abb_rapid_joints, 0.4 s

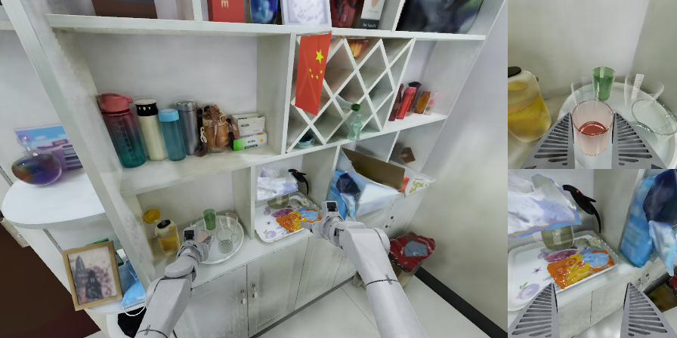R joints -68 0 0 -102 -1 -54 -1, 522 -242 143, 77 -3 -64, -2 -100 2, 119. L joints 78 -1 0 -91 -2 25 7, 491 254 84, 84 10 -53, 12 -99 0, 72. Base. Camera -104 27 788, 86 0 -51, 0 -100 0
T_ROB_R: MoveAbsJ [-68.3,0.0,0.2,-102.0,-0.8,-53.5,-0.9], vmax, fine, tool0;
T_ROB_R: g_MoveTo 119.1;
T_ROB_L: MoveAbsJ [77.7,-1.4,-0.1,-91.0,-2.5,25.2,7.3], vmax, fine, tool0;
T_ROB_L: g_MoveTo 71.7;
Set_base [0.0,0.0,0.0];

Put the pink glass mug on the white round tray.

T_ROB_L: g_MoveTo 87.5;
